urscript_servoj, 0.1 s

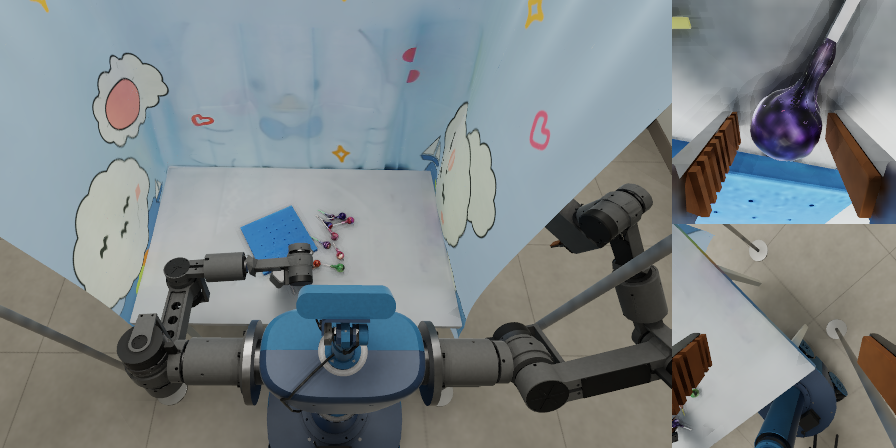R joints 54 19 -100 -70 -121 -100, 300 -494 382, 30 1 -95, -67 -71 -22, 68. L joints 13 86 -89 -66 100 48, 343 161 20, 17 20 -96, -74 68 1, 40. Camera -174 26 1229, 50 -2 -86, 0 -100 2
servoj([0.9443, 0.3359, -1.7469, -1.2145, -2.1098, -1.7430]) # right
rq_move(0) # right
servoj([0.2290, 1.5075, -1.5488, -1.1473, 1.7389, 0.8412]) # left
rq_move(105) # left

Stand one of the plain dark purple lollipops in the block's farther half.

servoj([0.1626, 1.3983, -1.5635, -1.3166, 1.6182, 0.9118]) # left
rq_move(103) # left
